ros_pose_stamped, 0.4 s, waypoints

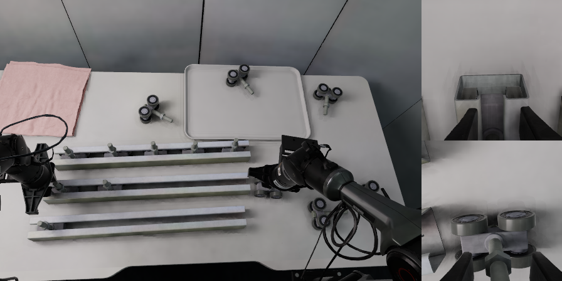R 264 -220 79, 14 -4 -99, -18 -98 2, 39. L 264 348 54, 0 0 -100, 100 3 0, 30. Camera 28 22 843, 42 -9 -90, -3 -100 9
right_pose: {position: {x: 0.2643, y: -0.2195, z: 0.0789}, orientation: {x: 0.993, y: -0.088, z: 0.073, w: 0.016}}
right_gripper: {position: 0.0391}
left_pose: {position: {x: 0.2642, y: 0.3476, z: 0.0541}, orientation: {x: -0.695, y: -0.719, z: 0.001, w: 0.001}}
left_gripper: {position: 0.0296}

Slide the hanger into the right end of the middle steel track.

right_pose: {position: {x: 0.2637, y: -0.2187, z: 0.0732}, orientation: {x: 0.994, y: -0.076, z: 0.074, w: 0.016}}
right_gripper: {position: 0.0296}
left_pose: {position: {x: 0.2595, y: 0.3467, z: 0.0432}, orientation: {x: -0.696, y: -0.718, z: 0.011, w: 0.008}}
left_gripper: {position: 0.0302}
